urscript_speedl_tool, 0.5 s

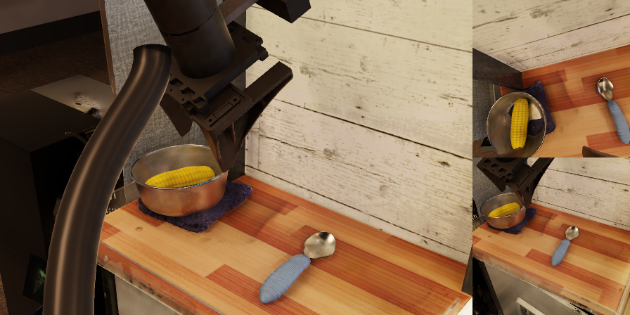R -35 290 602, 29 87 40, 60 16 -78, 74. Camera 408, 0 45 89, 100 0 0

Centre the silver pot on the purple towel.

speedl(in_tool([-0.018, 0.016, -0.018, -0.04, -0.05, 0.00]), a=5)
rq_move(0)
